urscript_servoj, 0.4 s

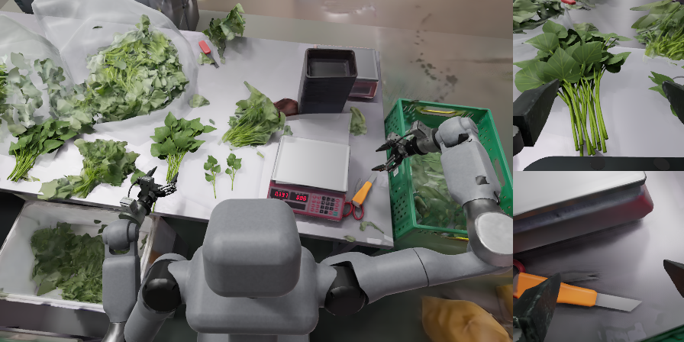R joints -90 -21 48 72 53 -6 -77, 476 -455 139, 17 47 -87, 94 -35 0, 88. L joints 97 -61 -71 -133 -41 32 24, 420 341 127, 93 -25 -27, -26 -97 2, 88. Camera -86 -6 1095, 47 1 -88, 2 -100 0
servoj([-1.5774, -0.3613, 0.8363, 1.2651, 0.9326, -0.0976, -1.3464]) # right
rq_move(0) # right
servoj([1.6911, -1.0632, -1.2389, -2.3279, -0.7099, 0.5610, 0.4168]) # left
rq_move(0) # left

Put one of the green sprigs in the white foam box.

servoj([-1.5783, -0.3617, 0.8368, 1.2647, 0.9322, -0.0972, -1.3467]) # right
servoj([1.7732, -0.8900, -1.2567, -2.2831, -0.6609, 0.4243, 0.5260]) # left
rq_move(82) # left
